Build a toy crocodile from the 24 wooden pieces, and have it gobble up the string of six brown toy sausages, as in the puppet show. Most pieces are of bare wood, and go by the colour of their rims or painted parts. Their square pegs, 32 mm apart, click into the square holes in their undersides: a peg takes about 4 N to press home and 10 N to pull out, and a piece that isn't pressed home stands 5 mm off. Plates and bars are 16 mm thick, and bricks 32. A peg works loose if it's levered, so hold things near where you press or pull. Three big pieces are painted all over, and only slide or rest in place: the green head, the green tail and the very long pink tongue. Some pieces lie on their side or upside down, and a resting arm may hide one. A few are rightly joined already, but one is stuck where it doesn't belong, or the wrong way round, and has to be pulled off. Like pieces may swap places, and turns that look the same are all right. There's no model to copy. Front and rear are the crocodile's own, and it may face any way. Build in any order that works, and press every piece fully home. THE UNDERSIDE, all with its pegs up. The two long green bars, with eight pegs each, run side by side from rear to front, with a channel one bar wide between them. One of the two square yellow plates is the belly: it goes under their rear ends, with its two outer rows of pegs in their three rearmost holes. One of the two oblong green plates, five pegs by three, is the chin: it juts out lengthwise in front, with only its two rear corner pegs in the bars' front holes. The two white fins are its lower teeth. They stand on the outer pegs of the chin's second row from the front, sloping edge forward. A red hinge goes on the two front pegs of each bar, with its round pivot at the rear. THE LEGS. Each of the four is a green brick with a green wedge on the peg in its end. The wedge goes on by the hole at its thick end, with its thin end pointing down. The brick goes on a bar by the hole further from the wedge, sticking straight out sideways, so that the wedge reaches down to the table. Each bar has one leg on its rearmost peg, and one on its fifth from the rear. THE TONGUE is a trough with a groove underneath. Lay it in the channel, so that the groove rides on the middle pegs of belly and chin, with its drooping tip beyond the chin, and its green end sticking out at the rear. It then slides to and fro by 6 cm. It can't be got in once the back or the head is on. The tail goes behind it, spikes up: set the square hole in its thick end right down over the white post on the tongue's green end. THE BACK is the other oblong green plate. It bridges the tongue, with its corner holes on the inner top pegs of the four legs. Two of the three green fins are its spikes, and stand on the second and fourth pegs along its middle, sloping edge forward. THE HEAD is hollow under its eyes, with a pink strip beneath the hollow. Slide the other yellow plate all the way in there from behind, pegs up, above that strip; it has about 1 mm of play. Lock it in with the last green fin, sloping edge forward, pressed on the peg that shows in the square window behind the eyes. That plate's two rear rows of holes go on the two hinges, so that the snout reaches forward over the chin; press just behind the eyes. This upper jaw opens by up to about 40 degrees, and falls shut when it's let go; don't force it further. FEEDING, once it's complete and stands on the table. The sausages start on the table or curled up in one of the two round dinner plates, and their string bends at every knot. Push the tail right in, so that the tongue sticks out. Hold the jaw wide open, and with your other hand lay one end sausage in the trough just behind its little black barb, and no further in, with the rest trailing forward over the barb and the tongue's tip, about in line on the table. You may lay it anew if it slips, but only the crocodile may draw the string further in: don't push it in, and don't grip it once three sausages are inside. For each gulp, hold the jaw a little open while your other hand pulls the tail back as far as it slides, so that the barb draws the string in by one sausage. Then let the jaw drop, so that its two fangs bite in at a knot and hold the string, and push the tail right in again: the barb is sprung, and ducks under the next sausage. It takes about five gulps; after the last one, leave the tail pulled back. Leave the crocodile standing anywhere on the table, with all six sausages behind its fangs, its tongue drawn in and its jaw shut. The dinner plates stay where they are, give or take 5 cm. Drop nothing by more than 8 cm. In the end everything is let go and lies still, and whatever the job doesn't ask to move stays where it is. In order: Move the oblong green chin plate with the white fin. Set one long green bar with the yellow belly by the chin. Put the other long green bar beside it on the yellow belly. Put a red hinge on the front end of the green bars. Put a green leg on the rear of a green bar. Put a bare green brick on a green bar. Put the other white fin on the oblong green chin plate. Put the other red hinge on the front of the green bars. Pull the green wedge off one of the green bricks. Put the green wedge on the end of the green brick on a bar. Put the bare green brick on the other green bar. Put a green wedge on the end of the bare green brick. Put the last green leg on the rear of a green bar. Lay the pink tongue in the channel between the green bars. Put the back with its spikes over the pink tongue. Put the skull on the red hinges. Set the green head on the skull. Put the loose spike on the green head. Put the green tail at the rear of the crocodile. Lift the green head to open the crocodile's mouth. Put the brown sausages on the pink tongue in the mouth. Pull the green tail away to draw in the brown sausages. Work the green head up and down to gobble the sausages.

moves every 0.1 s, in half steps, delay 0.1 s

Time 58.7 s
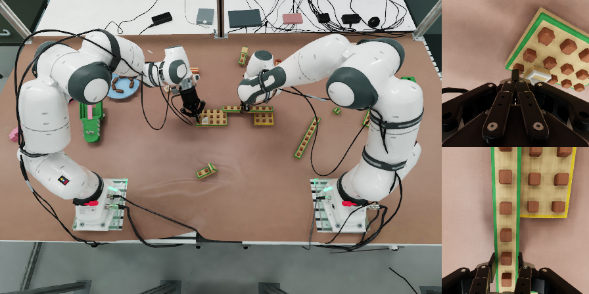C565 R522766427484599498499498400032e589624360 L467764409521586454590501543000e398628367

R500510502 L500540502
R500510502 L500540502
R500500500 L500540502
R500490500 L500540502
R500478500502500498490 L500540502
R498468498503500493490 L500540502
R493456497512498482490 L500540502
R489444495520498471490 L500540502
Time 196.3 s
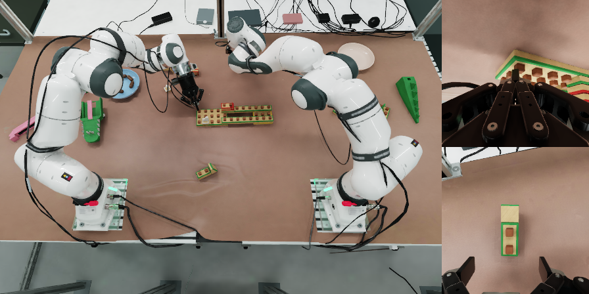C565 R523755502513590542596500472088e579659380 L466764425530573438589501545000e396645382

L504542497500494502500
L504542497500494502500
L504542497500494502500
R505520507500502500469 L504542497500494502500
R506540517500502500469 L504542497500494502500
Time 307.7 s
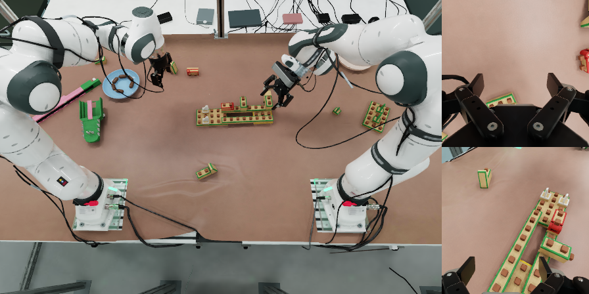C565 R546738415439572466452501588088e614611351 L434729447498600504542497591088e382612350

L574560653495580509500e578610638
L572568649493580507500e572622635
L569576642493580505500e563634628
L561582633492580503500e554642622
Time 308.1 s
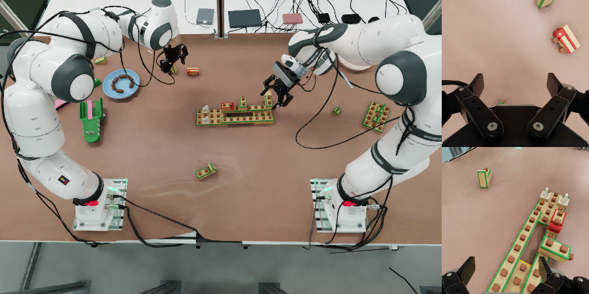C565 R546738416439572466452501588088e614611351 L445735466496600504573500568088e392625365

L556588623492578501500e544648613
L548590612494574499500e535650602
L540588599494570499500e525650591
L533586588493564497500e517646580
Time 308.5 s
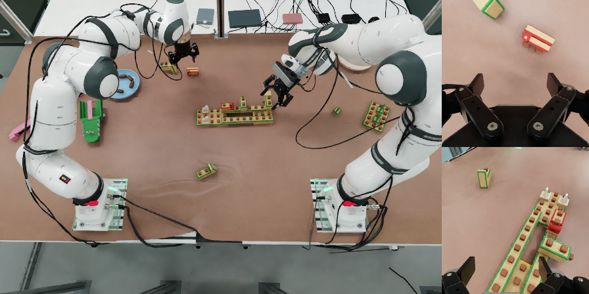C565 R546738416439572466452501588088e614611351 L452745481497600502593502537088e398641378

L523580576493558497500e512638569
L515572564495550497500e506628558
L510566555495542497500e503614546
L506554542497534496500e501596536
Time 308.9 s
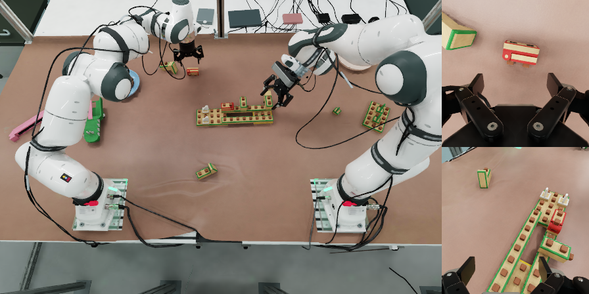C565 R546738416439572466452501588088e614611351 L455753488498600501599502513088e400655386

L503544532497526496500e500574526
L501532522497518496500e497554519
L500524514497512496500
L499520510497508496500
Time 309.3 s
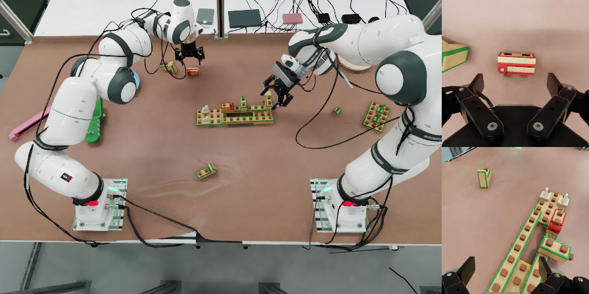C565 R546738416439572466452501588088e614611351 L456756492499600501600501505088e400662388

L497520507498508498500
L497522505496508499500
L497524505496508499500
L497522507498506498500
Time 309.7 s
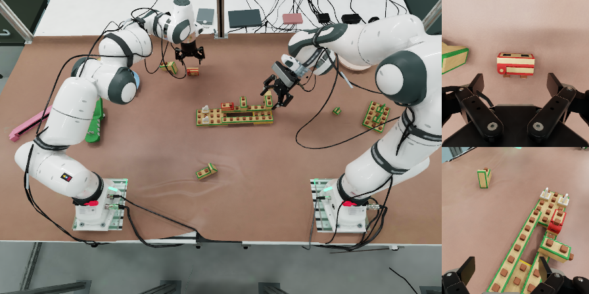C565 R546738416439572466452501588088e614611351 L456756492499600500600501503088e400663388

L497518508
L499510506
hold
L504494499
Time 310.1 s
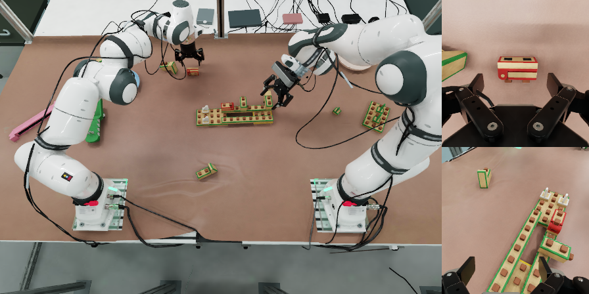C565 R546738416439572466452501588088e614611351 L455759493500600499600500501088e399666390

L504494497
L501496496
L499498496
L497498494
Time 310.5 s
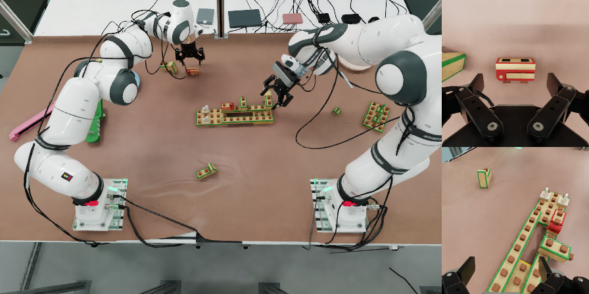C565 R546738416439572466452501588088e614611351 L456759493500600500600500501088e400666390

L497498494
L497498494
L497498494
L497498496
L495498497
L495498497
L495498497
L495498497
L496498499
L496498499
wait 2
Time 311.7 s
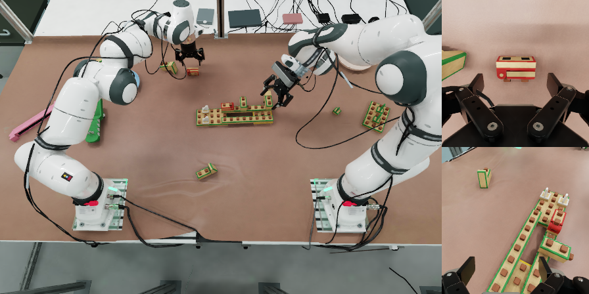C565 R546738416439572466452501588088e614611351 L455759492500600499600500501088e400665389

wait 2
L502502502
L503500504
L503524504
L503546504
L503566504
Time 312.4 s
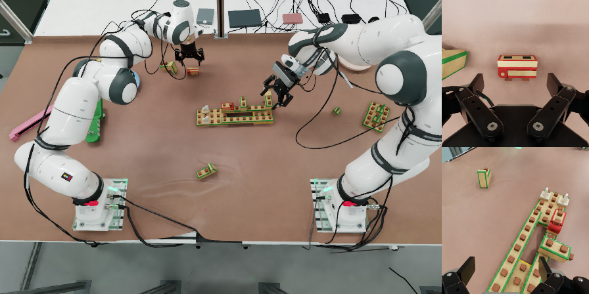C565 R546738416439572466452501588088e614611351 L455760492499600499600501501088e400666389

L505578505
L505576509
L506566511
L508544513
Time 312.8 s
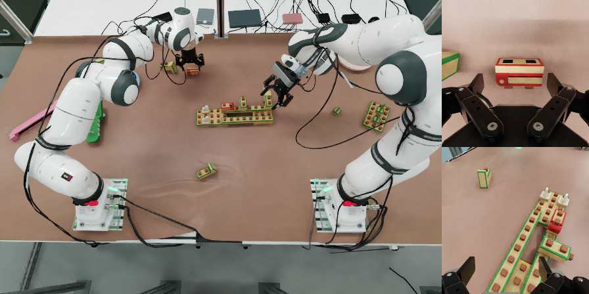C565 R546738416439572466452501588088e614611351 L454769491499600498600501501088e400668390

L508524515
L510510517
L510506517
L510506517
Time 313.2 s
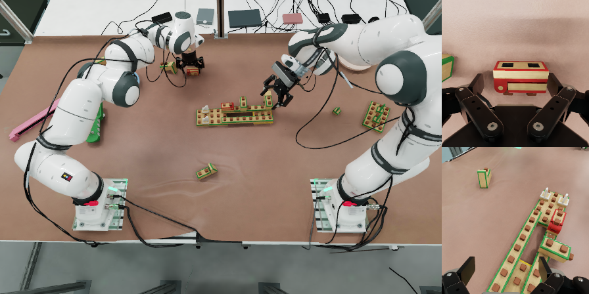C565 R546738416439572466452501588088e614611351 L454771491499600498600501501088e400670390

L508508515
L508508515502498498460
L508504515502498498460
L508498513502498498460
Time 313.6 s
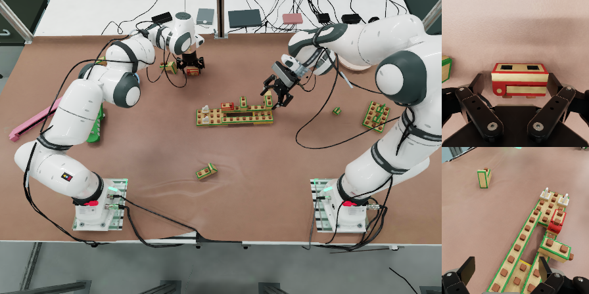C565 R546738416439572466452501588088e614611351 L455773491499600499600501501072e400672390

L505494507502500498460
L500496502500500500460
L500496498500500500460
L500494498500500500460
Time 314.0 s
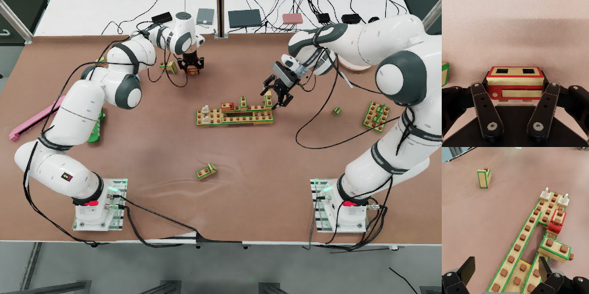C565 R546738416439572466452501588088e614611351 L456773493500600500600500502064e400673391

L499494496
L499494496
L499496496
L499496496
L497482496
L497468496
L497428496
L495392493
L495364491
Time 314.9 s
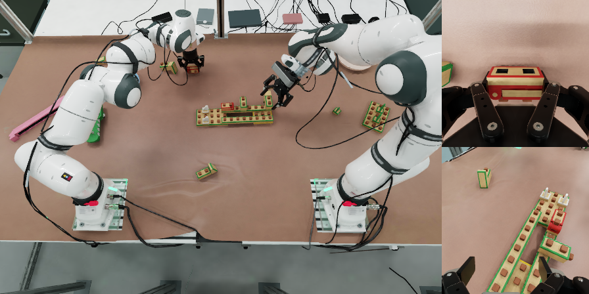C565 R546738416439572466452501588088e614611351 L456766494500600501600500502064e400670390

L492348487
L492392485
L492442485
L492488487
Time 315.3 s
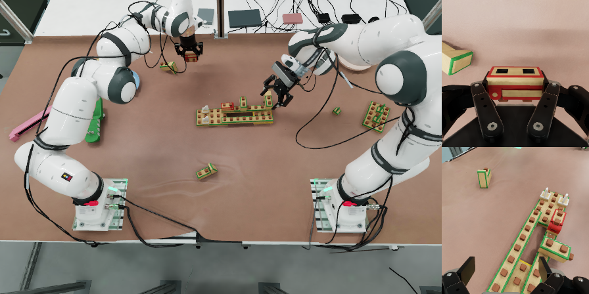C565 R546738416439572466452501588088e614611351 L456745494500600502600500502064e399663389

L494514487
L494518489
L495512493
L497506496
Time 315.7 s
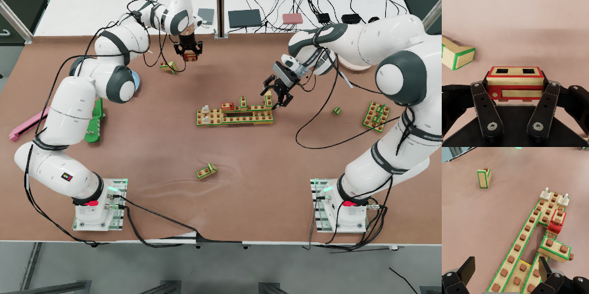C565 R546738416439572466452501588088e614611351 L456747493499600500600501502064e399661388

hold
hold
L500496502
L500496500
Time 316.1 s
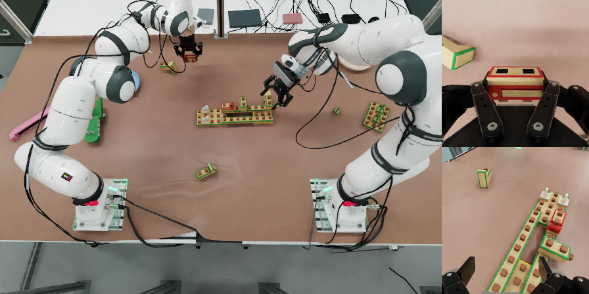C565 R546738416439572466452501588088e614611351 L456748493500600500600500502064e399661388

L500496500
L500496498
hold
hold
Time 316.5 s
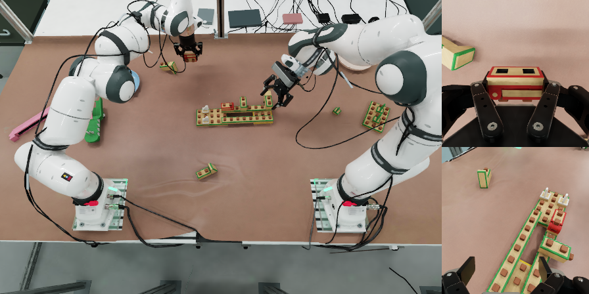C565 R546739416439572466452501588088e614611351 L456747493500600500600500502064e399661388

hold
hold
hold
L505500495498498498490e500502500
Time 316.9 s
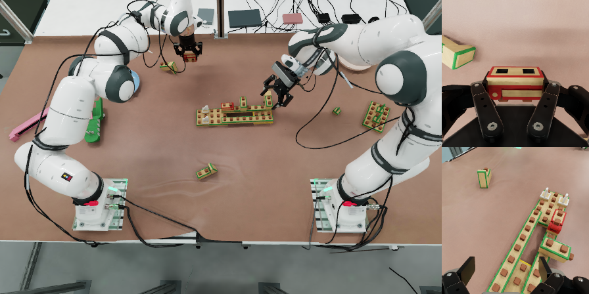C565 R546739416439572466452501588088e614611351 L455747492500600500600500502064e399660388

L523498480495490493490e501492496
L550492454488478486490e503476490
L580486424480466475490e505454479
L606476392473452469490e507434467
L621466368467440466490e506414455
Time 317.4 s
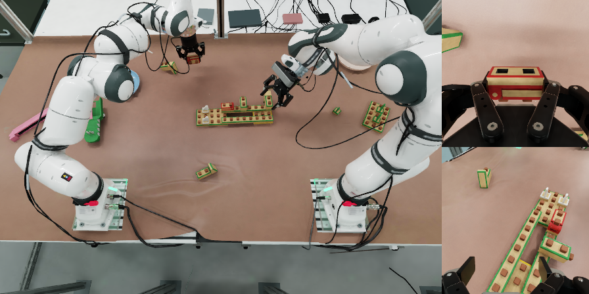C565 R546739416439572466452501588088e614611351 L464746485510599493598491518064e400656386

L622456347459430467490e502400445
L616446334451422467490e497390436
L604440326443414470490e492386426
L590436326438410475490e485384421
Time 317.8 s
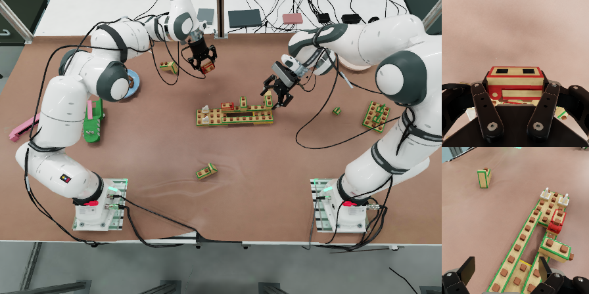C565 R546738415439572466452501588088e614611351 L485740463534592479580483557064e400644379

L571436330434408479490e480388416
L554438339433408485490e475394413
L537442351432412489490e471402413
L522448368434418493490e470414415
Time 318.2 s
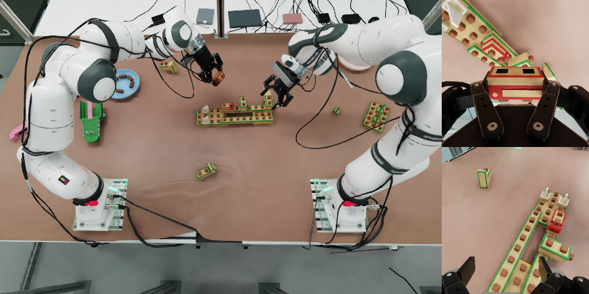C565 R546738415439572466452501588088e614611351 L497731439555578470543504590064e398630368

L510456385441426494490e469426424
L503462409449436497490e470440434
L500470429459450498490e476454447
L501474453471466498490e482470462
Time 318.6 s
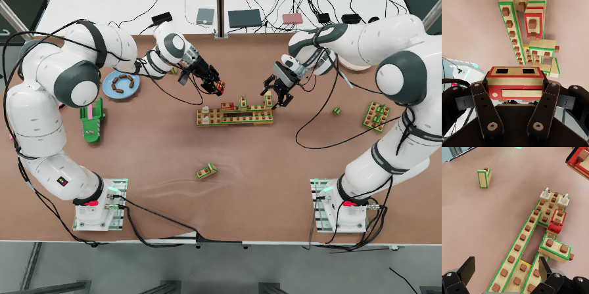C565 R546738415439572466452501588088e614611351 L497727423567569471509531595064e394621359

L507478477483480496490e491484479
L511482494493490495490
L517484504497494494490
L519486507
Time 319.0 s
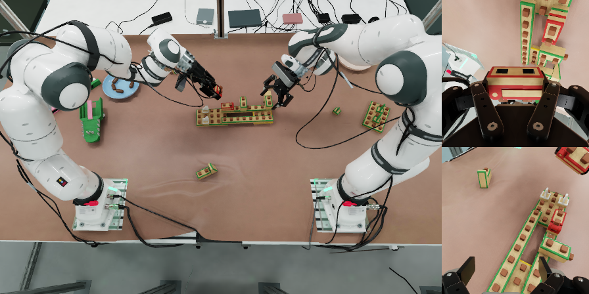C565 R546738415439572466452501588088e614611351 L495726420569567472502537593064e392618356

L521484507
L521484507
L519484505
L515488506
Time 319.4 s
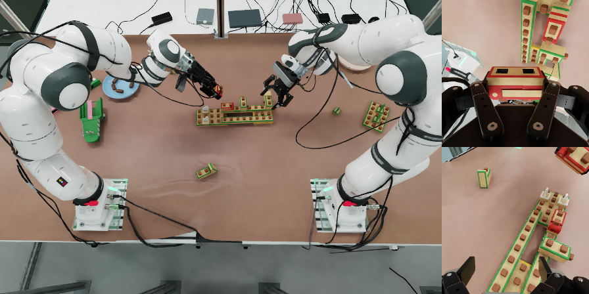C565 R546738415439572466452501588088e614611351 L496725420570566472501538592064e392618355

L511492507
L507496505
L503500504
L502504502
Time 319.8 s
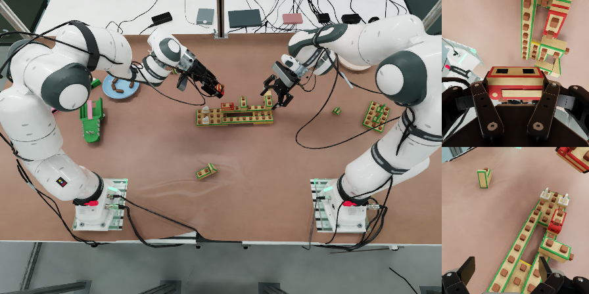C565 R546738415439572466452501588088e614611351 L498723420570565473501537593064e392618355

L500504502
L502504500
L502504500
L502504500
L502504500
L500504500
L500504500
L500504502
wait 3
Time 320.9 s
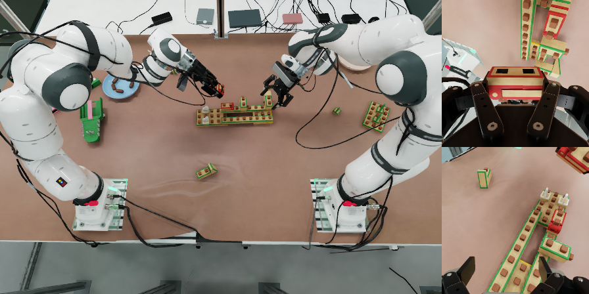C565 R546738415439572466452501588088e614611351 L498724420570565472501538593064e392618355

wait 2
Re500500500
R498500502498502500500e500500500
R494498503496506499500e498500500
R491496505491512495500e498500500
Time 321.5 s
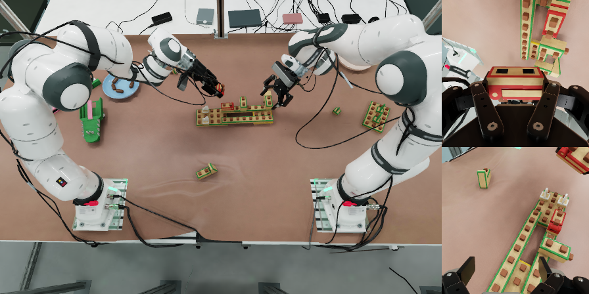C565 R546738416439572466452501588088e614611351 L498724420570565472502538593064e393618356

R487494506487518494500e496500501
R481490509482524490500e496502501
R477488511478528489500e494502501
R474484516476532487500e492502503
